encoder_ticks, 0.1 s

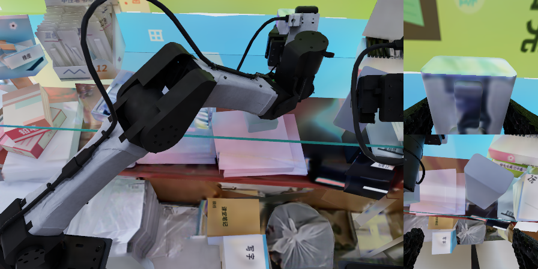R joints 17 55 48 -47 7 9, 256 -254 171, 60 6 -80, 8 -100 -1, 93. L joints -53 153 114 38 -54 0, 511 -129 123, 100 3 -2, 2 -100 0, 64. Camera -81 -4 539, 56 10 -82, 10 -99 -5
2237,2668,2597,1514,2125,2152,93,1450,3794,3349,2486,1431,2044,64

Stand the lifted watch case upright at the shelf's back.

2237,2668,2597,1515,2125,2152,94,1448,3811,3363,2460,1437,2028,46
